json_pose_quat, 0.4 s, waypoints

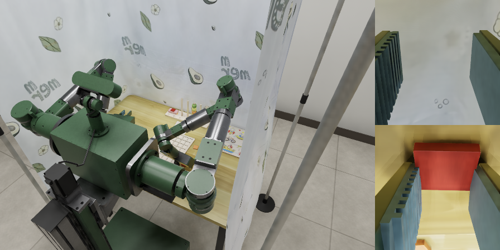R 325 -144 16, 50 -6 -87, 11 99 -1, 23. L 426 279 110, 92 28 -27, -29 96 0, 33. Camera -395 -529 997, 66 34 -67, 46 -89 0
{"right": {"position": [0.325, -0.144, 0.016], "rotation": [0.258, 0.050, 0.965, -0.016], "gripper": 0.023}, "left": {"position": [0.426, 0.279, 0.110], "rotation": [0.597, -0.119, 0.788, 0.089], "gripper": 0.033}}

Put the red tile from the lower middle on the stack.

{"right": {"position": [0.332, -0.138, 0.050], "rotation": [0.262, 0.052, 0.964, -0.018], "gripper": 0.000}, "left": {"position": [0.426, 0.278, 0.110], "rotation": [0.595, -0.120, 0.789, 0.089], "gripper": 0.032}}
